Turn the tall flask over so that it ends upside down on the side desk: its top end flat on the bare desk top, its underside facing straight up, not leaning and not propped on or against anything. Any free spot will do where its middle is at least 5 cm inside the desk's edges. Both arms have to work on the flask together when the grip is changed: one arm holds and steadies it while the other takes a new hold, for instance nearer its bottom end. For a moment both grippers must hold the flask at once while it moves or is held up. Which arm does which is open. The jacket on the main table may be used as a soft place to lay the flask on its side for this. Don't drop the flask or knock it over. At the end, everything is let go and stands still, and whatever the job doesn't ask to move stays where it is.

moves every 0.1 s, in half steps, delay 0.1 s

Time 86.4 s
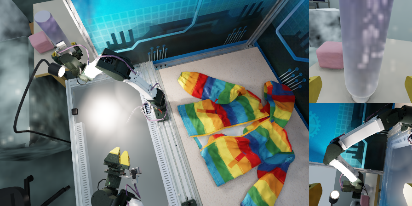C569 R464680267520502598516599495092 L369692407444503583583495556093

done
